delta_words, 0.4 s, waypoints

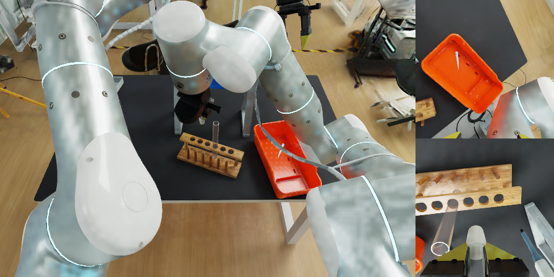R -10 593 578, 12 95 28, -88 -3 48, 13. L 239 388 645, 23 88 -42, 78 -42 -47, 41. Camera 839, 1 77 63, 100 -1 0

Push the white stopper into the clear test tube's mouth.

R right 25 up 19 away 3 tipaway 1 tipleft 1 close 2 L right 0 tipaway 0 open 1
